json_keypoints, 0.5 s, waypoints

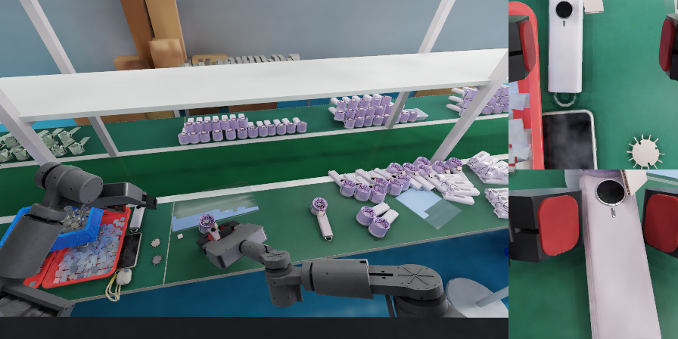R 617 180 37, 55 51 -66, 62 -78 -10, 14. L 701 491 118, 49 8 -87, 9 -100 -4, 106. Base. Camera 132 1 847, 74 0 -68, 0 -100 0
{"right": {"points": [551.1, 118.7, 116.8, 606.3, 193.4, 38.9, 627.2, 166.8, 35.7]}, "left": {"points": [641.9, 482.3, 222.3, 706.0, 428.7, 115.6, 695.1, 554.2, 120.5]}, "base": [0.0, 0.0, 0.000]}

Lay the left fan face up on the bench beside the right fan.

{"right": {"points": [545.7, 112.9, 184.4, 602.2, 185.7, 106.5, 617.8, 166.3, 103.8]}}
